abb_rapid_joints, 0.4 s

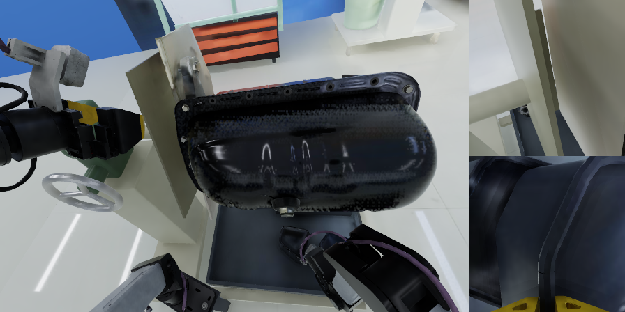R joints 54 160 61 31 25 -24, 270 -54 169, 54 1 -84, 81 -29 51, 7. L joints 40 57 102 -85 32 24, 188 353 842, 84 1 -54, 1 -100 -1, 94. Camera 45 29 1031, 50 40 -76, 41 -89 -20
T_ROB_R: MoveAbsJ [54.5,160.4,60.5,30.9,25.3,-23.5], vmax, fine, tool0;
T_ROB_R: g_MoveTo 6.8;
T_ROB_L: MoveAbsJ [39.7,57.2,102.2,-84.8,31.8,24.1], vmax, fine, tool0;
T_ROB_L: g_MoveTo 94.4;

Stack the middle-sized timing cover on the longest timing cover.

T_ROB_R: MoveAbsJ [54.5,160.9,60.4,30.5,24.9,-23.3], vmax, fine, tool0;
T_ROB_R: g_MoveTo 58.6;
